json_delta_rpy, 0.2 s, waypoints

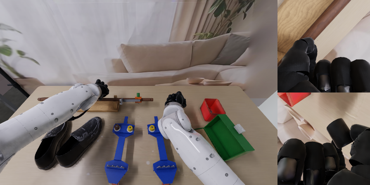R 559 -212 99, 26 -18 -95, -91 30 -30, 27, tips -12 -131 201, 7 -166 203, -4 -124 120, -5 -129 104, 21 -117 96. L 635 214 84, 0 0 -100, 100 0 0, 0, tips 2 157 194, 11 152 181, -4 128 108, 4 136 94, 15 128 80. Camera 161 -10 622, 70 1 -72, 0 -100 -1

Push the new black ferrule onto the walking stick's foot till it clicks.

{"right": {"position": {"x": 22.8, "y": 18.9, "z": 1.4}, "rotation": {"roll": -5.6, "pitch": 4.1, "yaw": 4.1}, "grip": 0.00, "thumb": {"thumb_x": -0.1, "thumb_y": -0.4, "thumb_z": -0.1}, "middle": {"middle_x": 0.1, "middle_y": 0.0, "middle_z": 0.1}, "ring": {"ring_x": 0.1, "ring_y": 0.1, "ring_z": 0.0}}, "left": {"position": {"x": -8.2, "y": 1.0, "z": -12.0}, "rotation": {"roll": 0.3, "pitch": 1.4, "yaw": -0.2}, "thumb": {"thumb_x": -0.7, "thumb_y": -0.1, "thumb_z": 0.2}, "index": {"index_x": -0.1, "index_y": 0.3, "index_z": 0.2}, "little": {"little_x": 0.1, "little_y": 0.0, "little_z": 0.1}}}
